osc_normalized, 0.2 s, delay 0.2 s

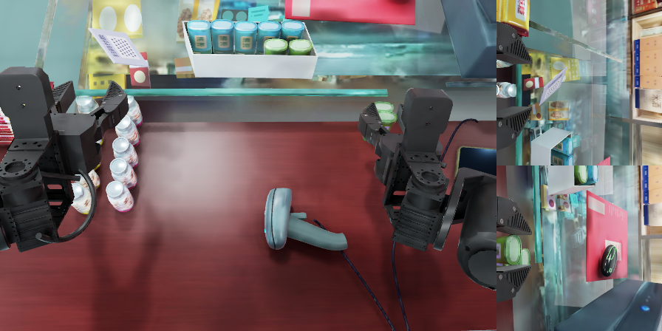R 523 -245 153, 81 -6 -59, -6 -100 1, 39. L 518 209 230, 82 0 -57, 0 -100 0, 56. Camera 149 2 868, 37 -3 -93, -1 -100 2

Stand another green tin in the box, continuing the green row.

[0.049, 0.150, 0.116, 0.000, 0.006, 0.016, 0.47, 0.000, 0.000, 0.000, 0.000, 0.000, 0.000, -0.05]
